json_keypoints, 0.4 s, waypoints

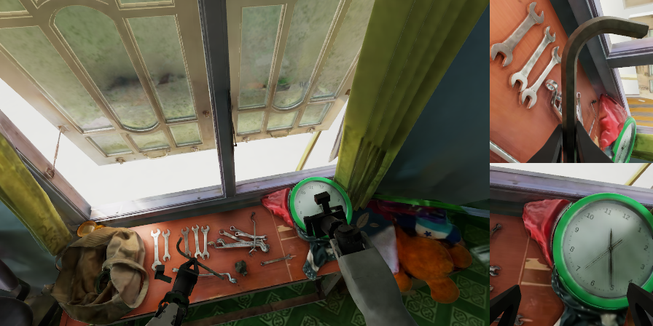R 574 -194 238, 74 11 -67, 26 -96 14, 89. L 455 245 117, 88 -14 -45, 38 -34 86, 11. Base. Camera 159 61 1002, 65 0 -76, 0 -100 0
{"right": {"points": [486.0, -206.6, 317.8, 560.1, -141.9, 230.2, 588.4, -246.0, 244.9]}, "left": {"points": [348.7, 261.6, 170.6, 460.7, 239.7, 130.4, 448.9, 250.4, 103.7]}, "base": [0.0, 0.0, 0.000]}

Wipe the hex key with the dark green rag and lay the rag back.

{"right": {"points": [473.5, -179.4, 297.4, 535.6, -107.9, 205.8, 575.9, -208.1, 219.6]}, "left": {"points": [348.7, 261.7, 170.5, 458.6, 241.7, 125.5, 451.0, 248.5, 108.3]}, "base": [0.0, -0.1, 0.000]}
